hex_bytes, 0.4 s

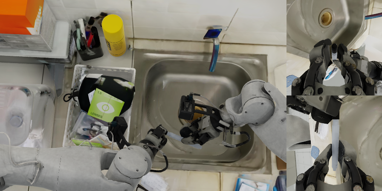R 121 1015 122, -71 63 -32, 14 57 81, 13. L 52 997 141, 38 77 51, 40 -64 66, 12. Camera 1118, 0 97 24, 100 0 0

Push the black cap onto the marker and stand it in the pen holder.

8667FF825800800800FFF7A17FD824800800800FFF
